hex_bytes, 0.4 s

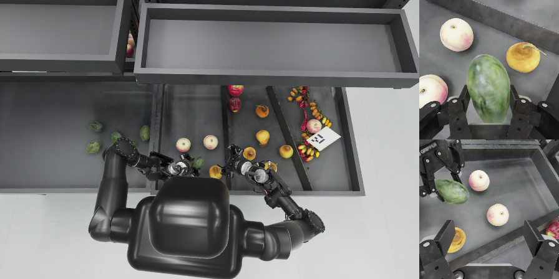R 76 1139 285, -59 64 48, 37 -32 87, 87. L -53 1263 271, 38 87 31, 49 10 -87, 56. Camera 1406, 2 95 31, 100 -2 0

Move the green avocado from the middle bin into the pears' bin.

7E15D68FFAC053855800096F8A678671E82BCE6D1E
